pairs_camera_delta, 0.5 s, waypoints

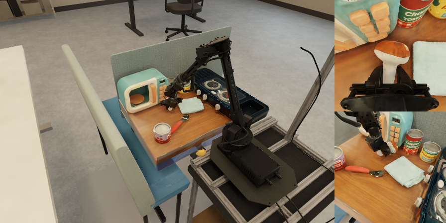R 15 -27 989, -9 45 89, 97 -15 18, 22. Camera 664, 0 -75 -66

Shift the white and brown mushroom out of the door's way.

position x=+2 y=+11 z=+8 rotation rx=-0.4 ry=+0.4 rz=-0.3 grip=-8
